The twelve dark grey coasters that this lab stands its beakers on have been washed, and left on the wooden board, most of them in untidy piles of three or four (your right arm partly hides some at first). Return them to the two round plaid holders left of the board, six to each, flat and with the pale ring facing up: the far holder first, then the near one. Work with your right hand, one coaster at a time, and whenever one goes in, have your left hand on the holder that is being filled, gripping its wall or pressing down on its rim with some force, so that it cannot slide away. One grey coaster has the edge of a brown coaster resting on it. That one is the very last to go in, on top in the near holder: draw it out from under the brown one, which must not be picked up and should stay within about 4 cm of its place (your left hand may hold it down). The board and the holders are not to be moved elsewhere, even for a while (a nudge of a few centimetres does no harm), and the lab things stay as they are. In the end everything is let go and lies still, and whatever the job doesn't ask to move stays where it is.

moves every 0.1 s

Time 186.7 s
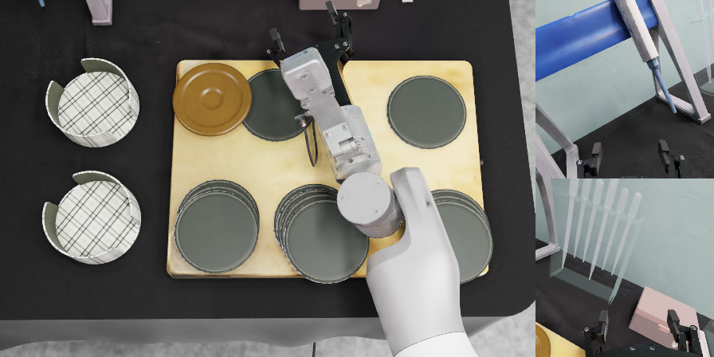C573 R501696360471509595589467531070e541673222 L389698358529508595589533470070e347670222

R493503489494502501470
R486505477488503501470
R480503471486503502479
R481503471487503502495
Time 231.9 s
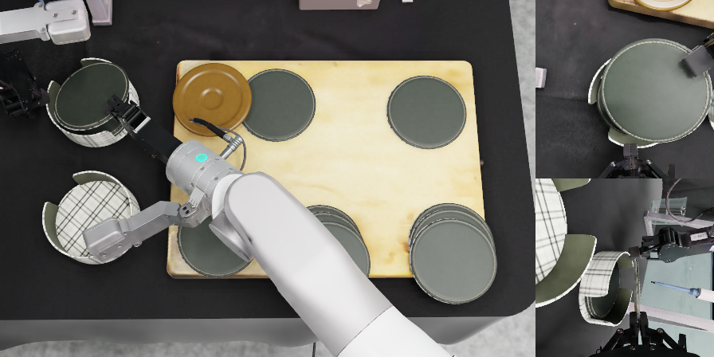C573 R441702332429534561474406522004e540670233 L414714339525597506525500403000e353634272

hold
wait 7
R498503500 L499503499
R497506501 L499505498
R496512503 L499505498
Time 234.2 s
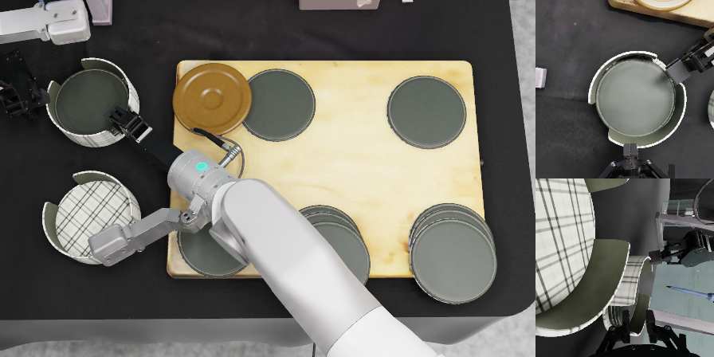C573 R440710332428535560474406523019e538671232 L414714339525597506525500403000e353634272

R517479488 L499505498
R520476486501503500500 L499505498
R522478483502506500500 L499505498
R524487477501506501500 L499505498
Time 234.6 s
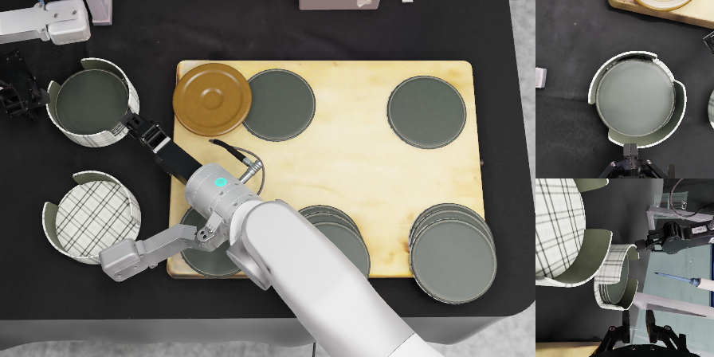C573 R448702326431533565476406523019e546668225 L414714339525597506525500403000e353634272

R526493475501507501500 L499505498
R529498475500508500500 L499505498
R527500473500507500500 L499505498
R528501474501507501500 L499505498
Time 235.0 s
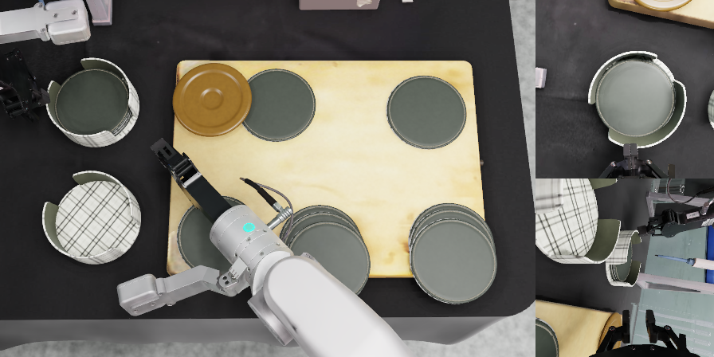C573 R459701316439532572479405524019e555663214 L414714339525597506525500403000e353634272

R528502474501507501500 L499505498
R528503474500507500500 L500502499
R528502474500507500500 L500500500
R527502474500507500500
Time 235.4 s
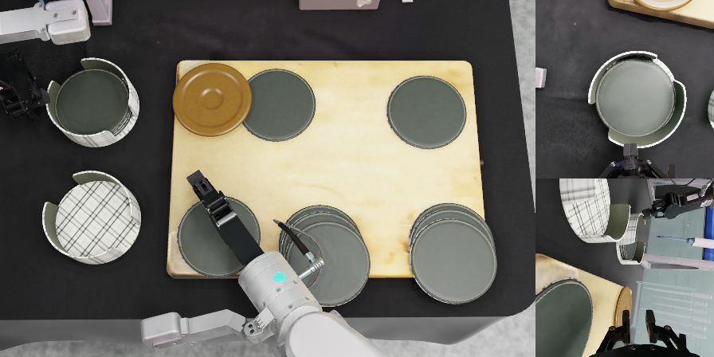C573 R470702307446530579483405525019e561655205 L414714339525597506525500403000e353634272

R527502474500507500500
R527502473500507500500
R528502473500508500500
R527503474500507500500
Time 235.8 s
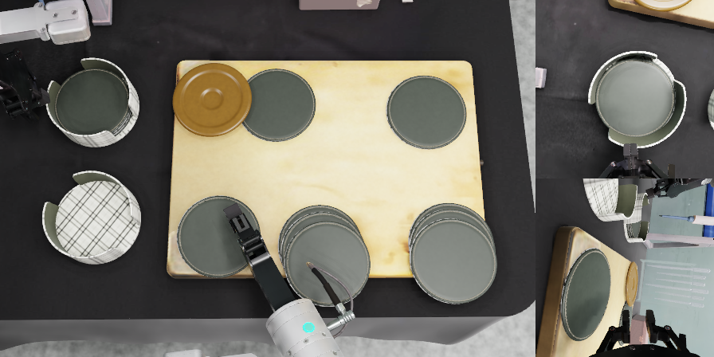C573 R481702297455529585486404526019e566645199 L414714339525597506525500403000e353634272

R526503474501507500500
R527503474501507500500
R526503473500507500500
R527502474500507500500
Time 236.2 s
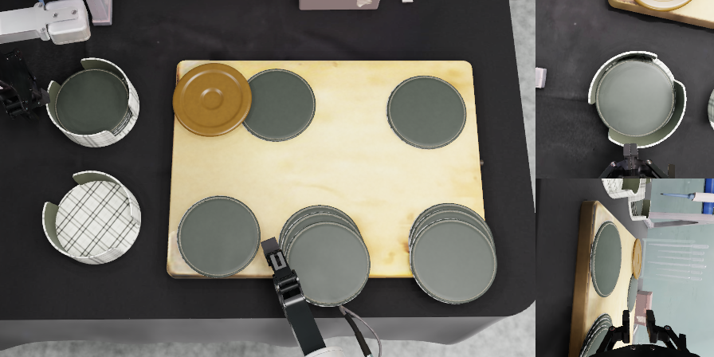C573 R493703287465527589490404525019e569636196 L414714339525597506525500403000e353634272

R526502474500507500500
R526503474500507500500
R526503474500507500500
R515503484499504500500
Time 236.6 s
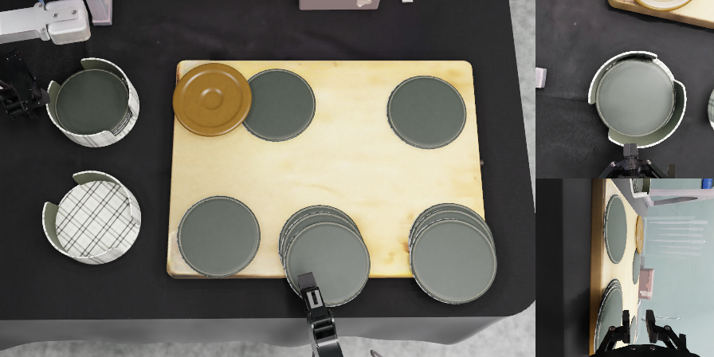C573 R502704278474527593493404526019e571630195 L414714339525597506525500403000e353634272

R513506486499503499500
R516504487501504499500
R518506485500504499500
R511504491
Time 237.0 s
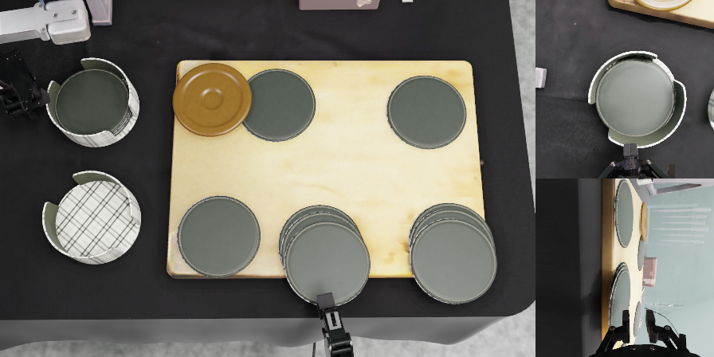C573 R508706272478526594494404526019e571629194 L414714339525597506525500403000e353634272

R508505493500501500500
R507506494501502500500
R507507494
R505506495
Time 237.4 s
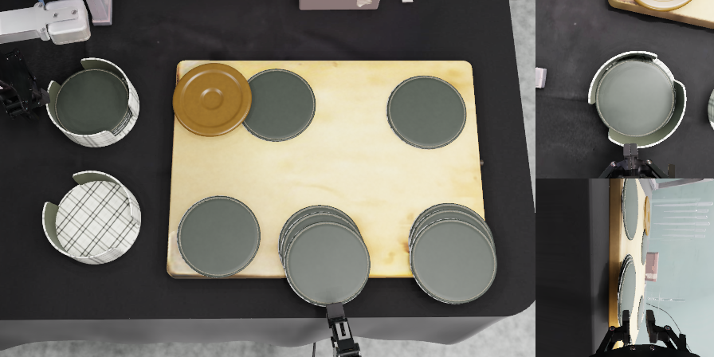C573 R510708270480526595495403525019e570629192 L414714339525597506525500403000e353634272

R505505495500501500500
R505505495
R505505495500502500500
R505505496
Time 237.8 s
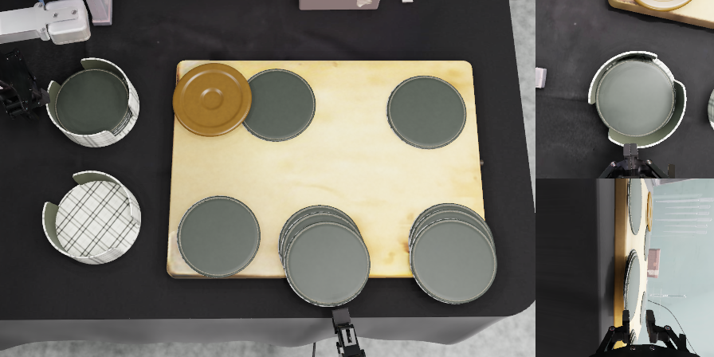C573 R512710269482525595495403525020e570630191 L414714339525597506525500403000e353634272

R502503497
R501501498
hold
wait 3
R499505505
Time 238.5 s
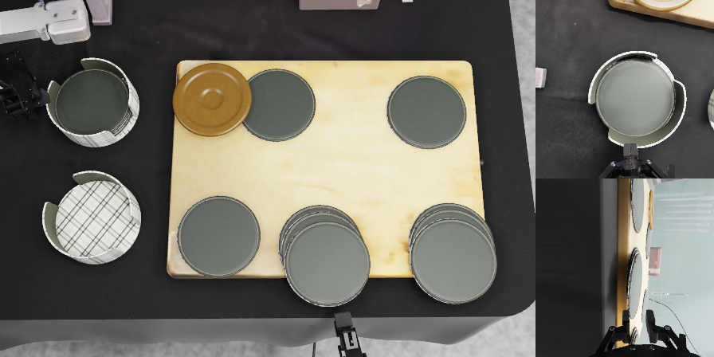C573 R513710268482526595495403525020e570631190 L414714339525597506525500403000e353634272

R498510511
R497507516
R497503518
R497500514
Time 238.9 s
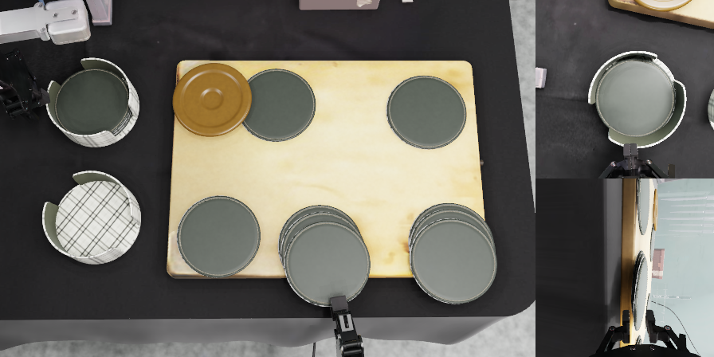C573 R512713274483526595495403525020e568634190 L414714339525597506525500403000e353634272

R498500510
R498496506
R499493503
R499488503
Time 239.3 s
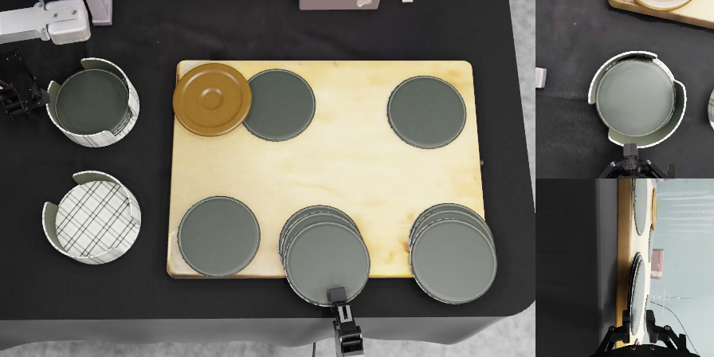C573 R512712276483526595495403526020e569634190 L414714339525597506525500403000e353634272

R498486504
R497487506500500500481
R498490506500500500481
R498488505501500500489
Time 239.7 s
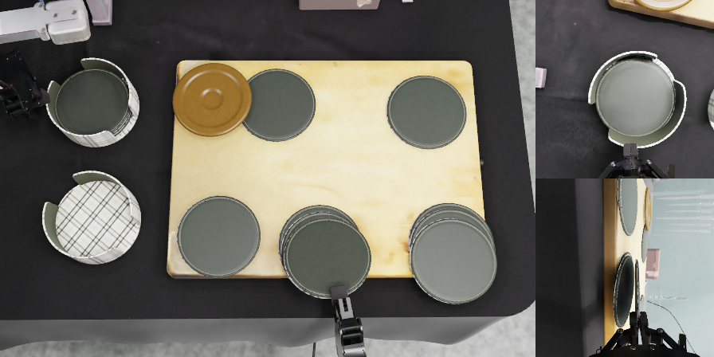C573 R511708277483526595495403526004e570632193 L414714339525597506525500403000e353634272

R498485504
R488487514500497500500
R478491523500494500500
R472491528501493501498
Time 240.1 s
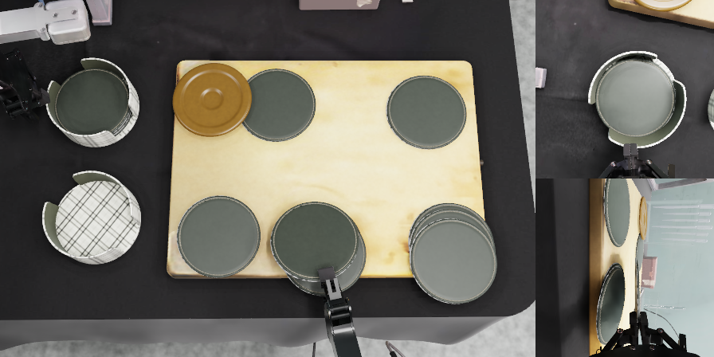C573 R506705283478527594493404527004e570632195 L414714339525597506525500403000e353634272

R470492526500493501498
R469493525500492501498
R468493525500492501498
R469494524501492500498
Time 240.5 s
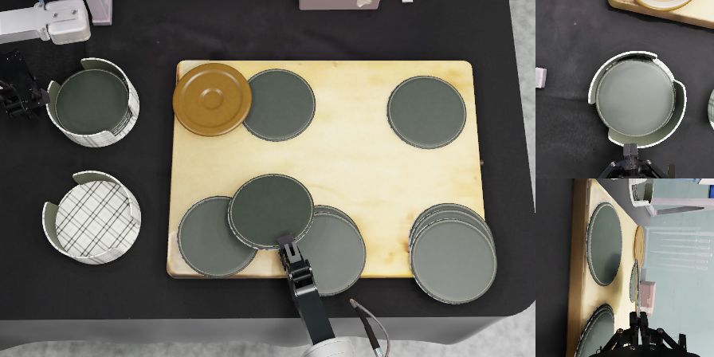C573 R494704292467529590490404527004e568639197 L414714339525597506525500403000e353634272

R470494524501492500498
R471496524500493500498
R471495524500493500498
R470495524500492500498
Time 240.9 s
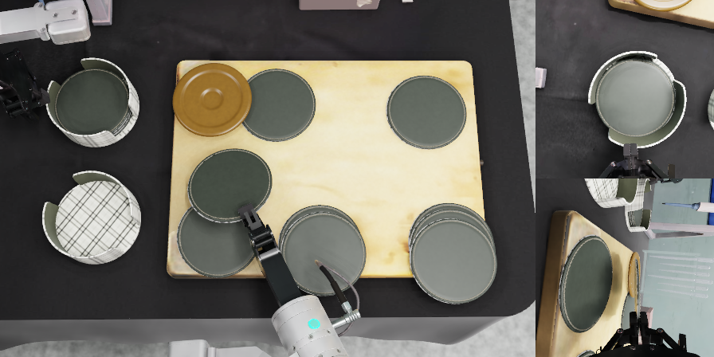C573 R482703301458530585487405527004e565648200 L414714339525597506525500403000e353634272

R470495524501492500498
R470495525501492500498
R470496524500492500498
R470495525500492500498
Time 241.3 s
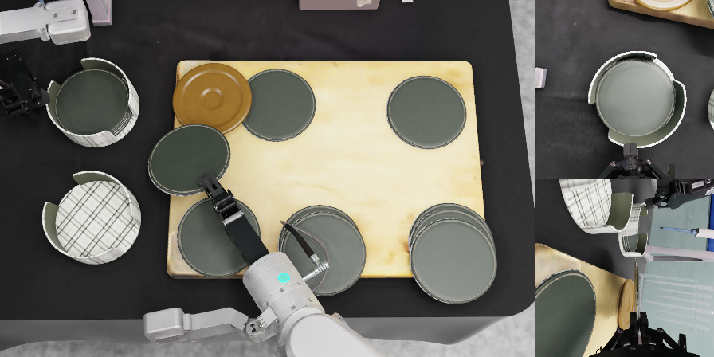C573 R470703310448531579483405526004e560657207 L414714339525597506525500403000e353634272

R470496524500493500498
R470495524500493499498
R469496523500492499498
R470495524501492500498
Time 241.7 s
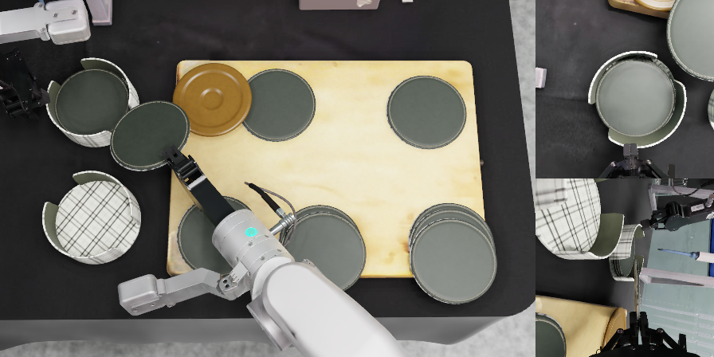C573 R458702319440533573479406525004e553664216 L414714339525597506525500403000e353634272

R470496524501492500498
R482497516500495500498
R484497514500496500498
R482499513500495499498
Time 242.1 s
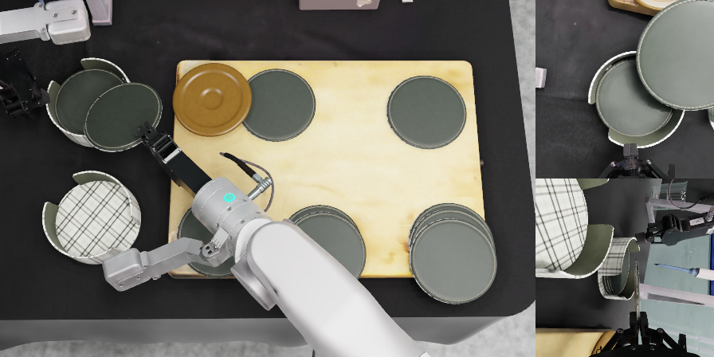C573 R450702325434533567477406524004e548667223 L414714339525597506525500403000e353634272

R481497514500495499498
R490498510
R491499508500498500498
R490500507
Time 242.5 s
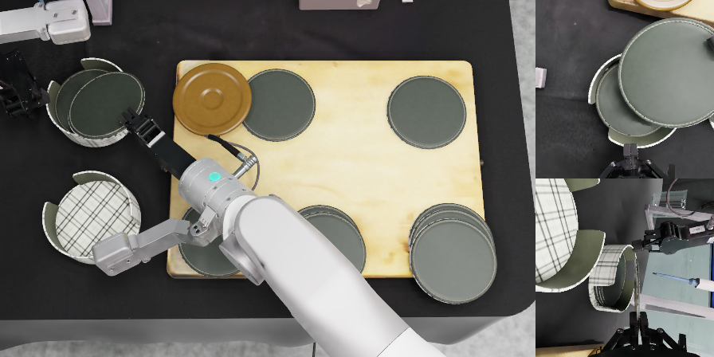C573 R445702329431534564475406523004e544669229 L414714339525597506525500403000e353634272

R490499507500498500498
R492500506
R493500505500498500498
R493500504
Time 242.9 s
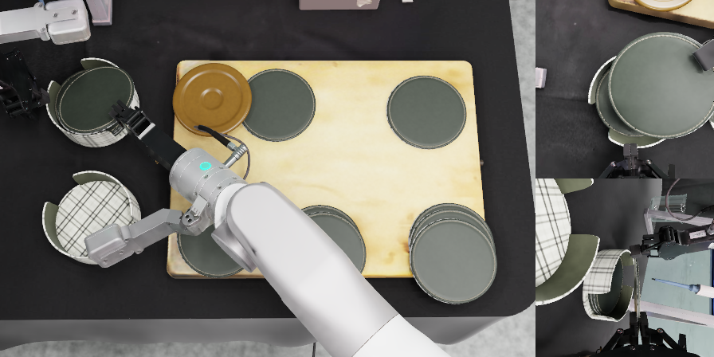C573 R442702331430534563475406523004e541670231 L414714339525597506525500403000e353634272

R494500505500498500498
R493500505
R496499504
R498499501
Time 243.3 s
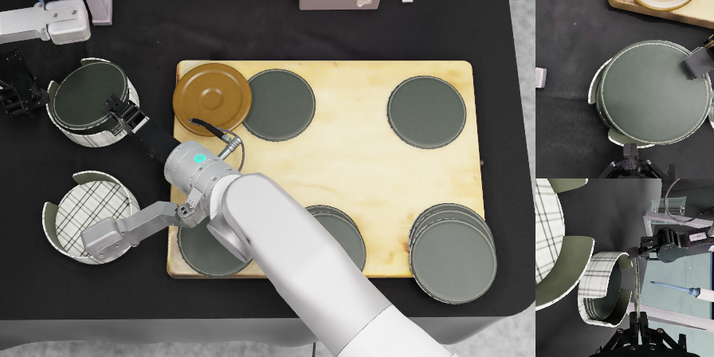C573 R440702332429534561475406523004e540670233 L414714339525597506525500403000e353634272

hold
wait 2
R499503501 L499503499
R498505502 L499505498
R495512504 L499505498
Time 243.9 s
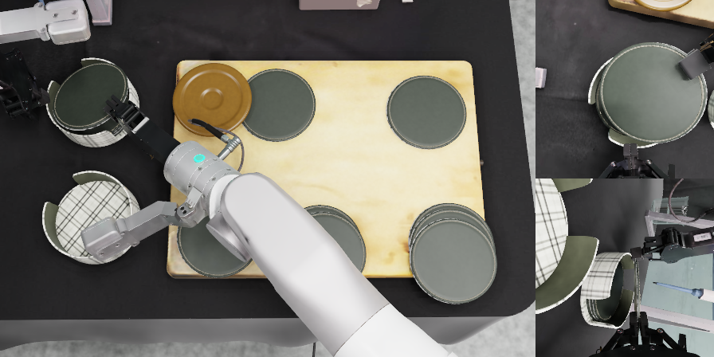C573 R440704333429534561474406522004e539670234 L414714339525597506525500403000e353634272

R492518506 L499505498
R493515505 L499505498
R496508503 L499505498
R498504502501499500518 L499505498
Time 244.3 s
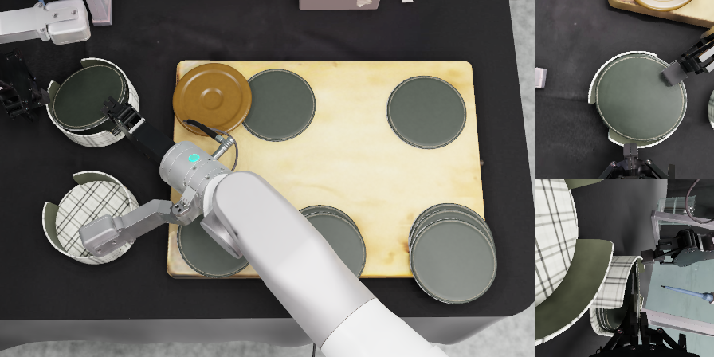C573 R438709334429534561474406522005e536672235 L414714339525597506525500403000e353634272

R499505501500499500518 L499505498
R501503500500500500514 L499505498
R503501498 L499505498
R508499493 L499505498
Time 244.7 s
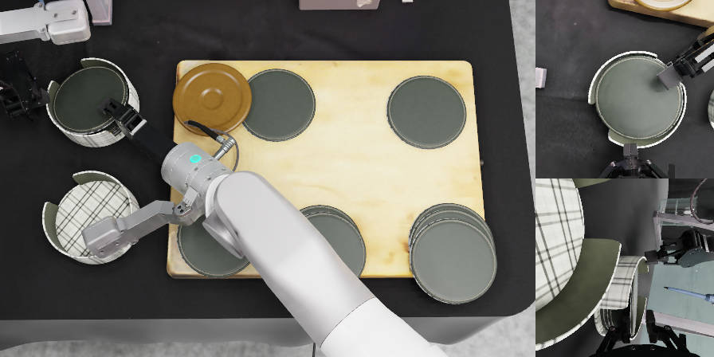C573 R438710334428534561474406522019e536671235 L414714339525597506525500403000e353634272

R512498489 L499505498
R515488488 L499505498
R516479488 L499505498
R520477486501503500500 L499505498
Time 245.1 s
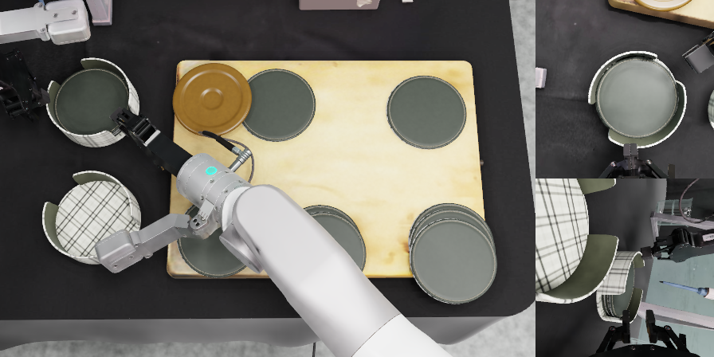C573 R444705329429534561474406522019e543669230 L414714339525597506525500403000e353634272

R522481483501506500500 L499505498
R524489478500507501500 L499505498
R526494476500507501500 L499505498
R527499476501507501500 L499505498
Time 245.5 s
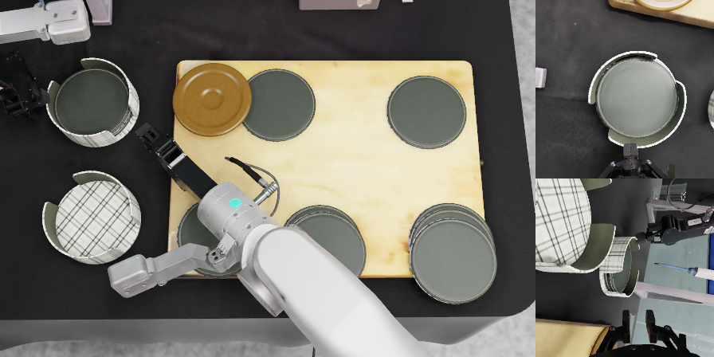C573 R454701321435533569477406524019e551665220 L414714339525597506525500403000e353634272

R527501476501507501500 L499505498
R527503475500507500500 L499505498
R527502475500507500500 L499505498
R526502475500507501500 L500502499
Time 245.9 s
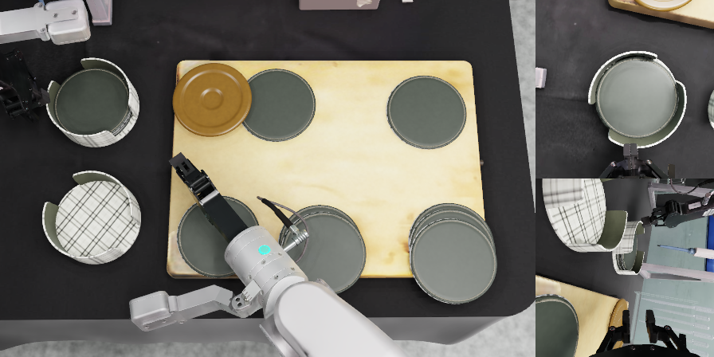C573 R465702312442532575480405525019e558659211 L414714339525597506525500403000e353634272

R527503476500507501500 L500500500
R527503476500507500500
R527503475500508500500
R526503475500508500500
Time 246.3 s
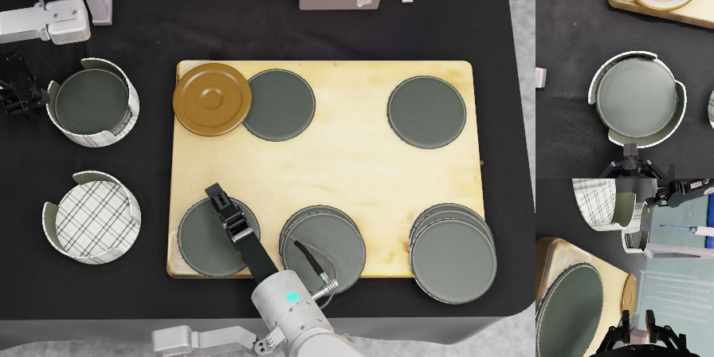C573 R476703303451531582484405526019e564651203 L414714339525597506525500403000e353634272

R525503475500507500500
R526503475500507500500
R526503475500507501500
R526503475500507500500
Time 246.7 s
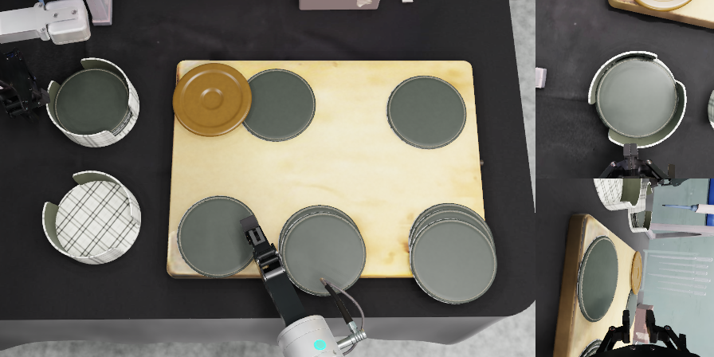C573 R486704294460529587488404527019e567642198 L414714339525597506525500403000e353634272

R526503476500507500500
R526503476500507500500
R526504476500507500500
R525504475500507500500
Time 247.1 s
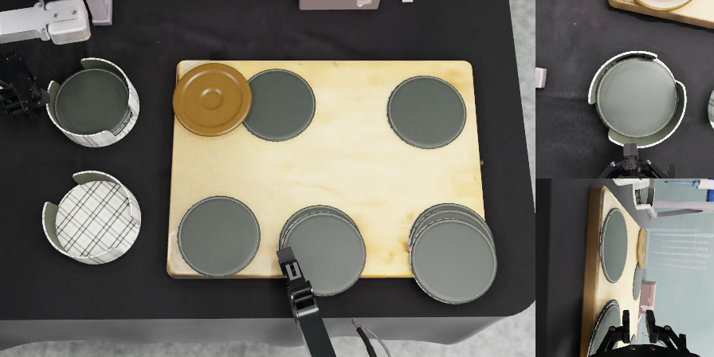C573 R497705285469528591491404527019e570635196 L414714339525597506525500403000e353634272

R526504476500507500500
R515503485499504500500
R514505487499503499500
R516504487501504500500
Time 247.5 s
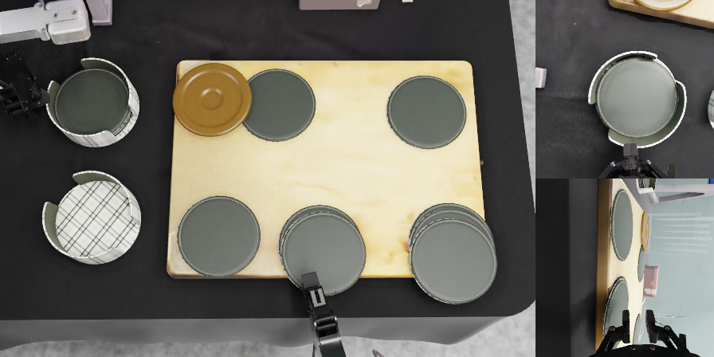C573 R504706278475528593493404527019e571631195 L414714339525597506525500403000e353634272

R517506486500504499500
R511504492500503499500
R508504494500502499500
R508505495500502500500
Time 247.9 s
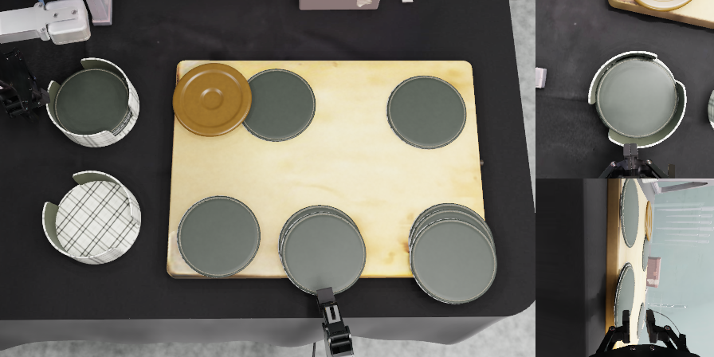C573 R508708274479528594494404527019e571630194 L414714339525597506525500403000e353634272

R508506494500502500500
R506505495
R505505496500502500500
R505505496
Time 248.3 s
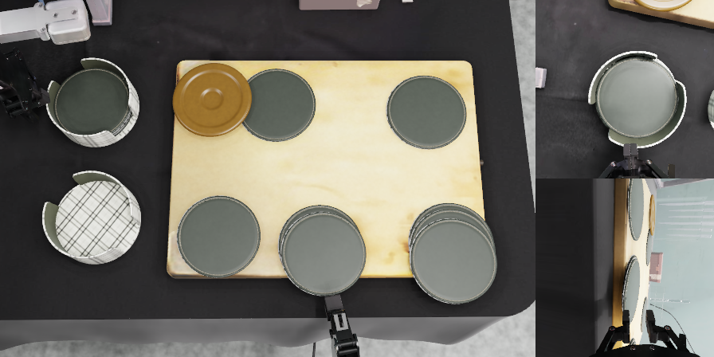C573 R510710273481528594494404527019e570631193 L414714339525597506525500403000e353634272

R505505495500502500500
R505504496
R503502497
hold
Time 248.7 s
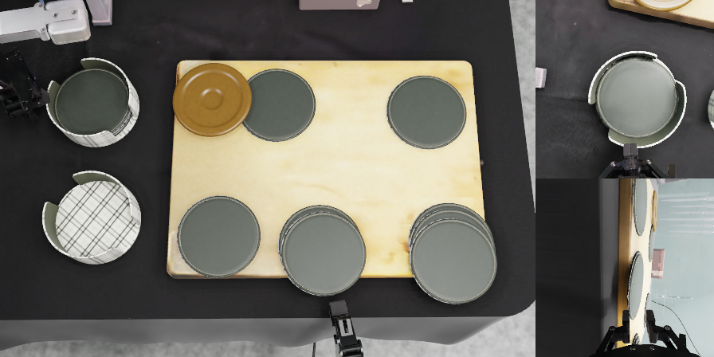C573 R511711271483528594495404527019e570632192 L414714339525597506525500403000e353634272

hold
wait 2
R499505506
R498510511
R497507516
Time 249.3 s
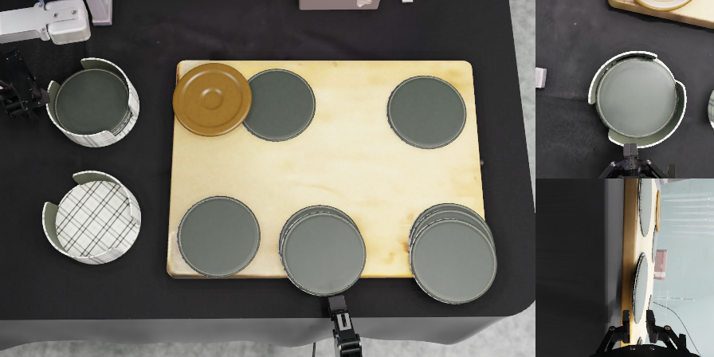C573 R511714274482528594495404528019e569634191 L414714339525597506525500403000e353634272

R497503517
R497500514
R498500510
R498496506
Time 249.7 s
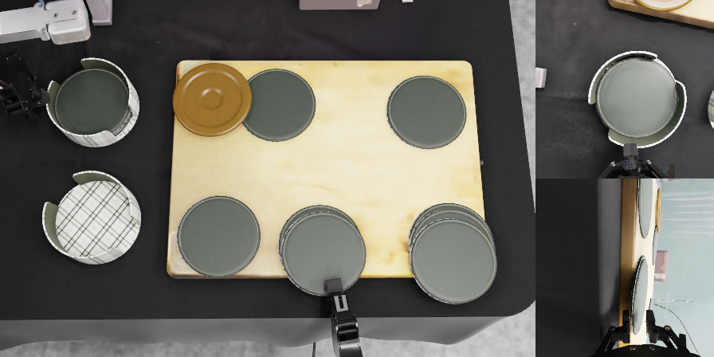C573 R511714279483528594495404527019e568636191 L414714339525597506525500403000e353634272

R498492503
R498487503
R498486503
R498487505501500500481
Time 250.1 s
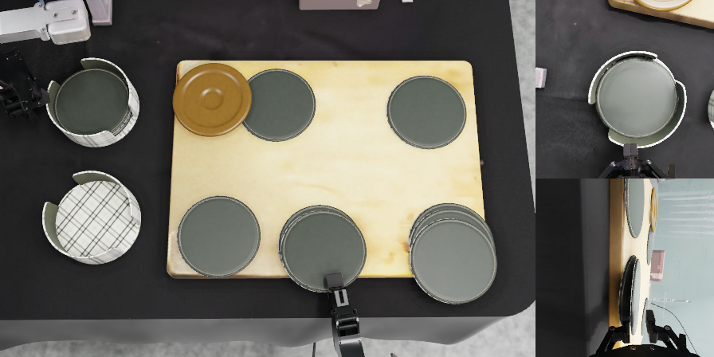C573 R510710280483528594495404527016e570633193 L414714339525597506525500403000e353634272

R497490505501500500481
R498488505500500500489
R498485505
R486486511500497500500
